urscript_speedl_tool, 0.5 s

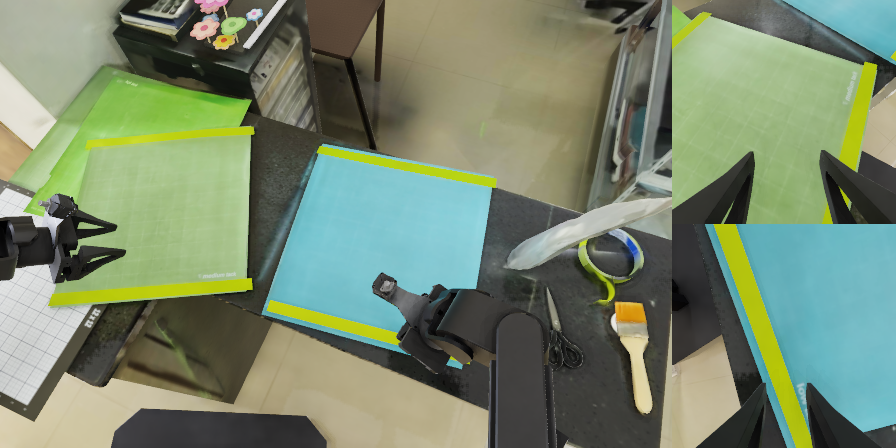R 84 667 142, -27 95 16, 56 2 83, 30. L -400 636 288, 66 66 36, 48 0 -88, 50. Camera 721, -4 90 44, 100 5 0

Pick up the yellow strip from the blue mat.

speedl(in_tool([-0.042, -0.001, 0.013, 0.07, -0.24, -0.29]), a=5) # right
rq_move(175) # right
speedl(in_tool([0.043, 0.044, 0.048, -0.22, -0.10, 0.21]), a=5) # left
rq_move(127) # left
